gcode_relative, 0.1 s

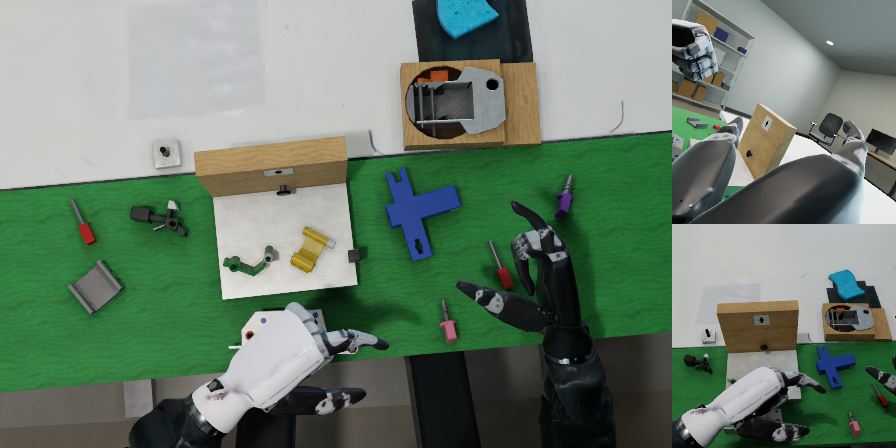R 397 -147 203, 38 89 26, 77 -46 44, 92, tips 6 74 176, 8 181 182, -6 94 121, -25 98 124, -43 98 120. L 280 -10 210, -25 -89 -37, 78 -41 47, 53, tips 4 105 165, 5 180 167, 14 113 108, 34 116 106, 51 119 104. Camera 306 23 1218, 13 -1 -99, -5 -100 0

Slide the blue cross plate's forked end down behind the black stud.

T2 G91 G1 X0.6 Y-7.4 Z-4.4 A3.9 B-1.7 C0.0 S50.3
